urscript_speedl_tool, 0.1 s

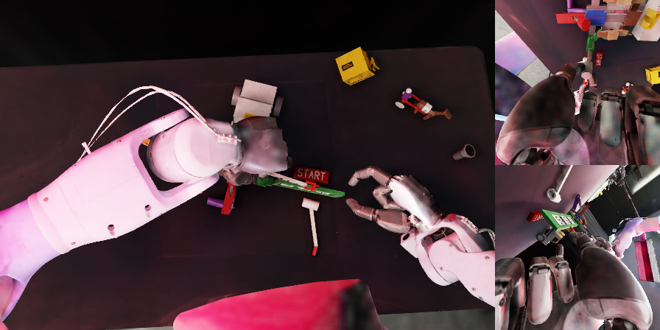R 209 849 122, -86 48 16, -17 2 -98, 26, tips -51 -71 199, -47 -105 198, -28 -75 101, -8 -76 93, 11 -84 84. L 27 751 148, 0 100 1, 86 -1 51, 17, tips -45 82 193, -44 108 192, -28 79 97, -7 80 91, 12 87 82. Camera 946, 0 98 20, 100 0 0

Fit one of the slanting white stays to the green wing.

speedl(in_tool([0.000, 0.000, 0.000, 0.00, 0.00, 0.00]), a=5) # right
rq_move(179) # right
set_thumb([0.000, 0.000, 0.000]) # right
set_index([0.000, 0.000, 0.000]) # right
set_middle([0.000, 0.000, 0.000]) # right
set_ring([0.000, 0.000, 0.000]) # right
set_little([0.000, 0.000, 0.000]) # right
speedl(in_tool([-0.001, 0.005, 0.011, 0.02, -0.01, 0.07]), a=5) # left
rq_move(255) # left
set_thumb([0.000, 0.000, 0.000]) # left
set_index([0.000, 0.000, 0.000]) # left
set_middle([0.000, 0.000, 0.000]) # left
set_ring([0.000, 0.000, 0.000]) # left
set_little([0.000, 0.000, 0.000]) # left
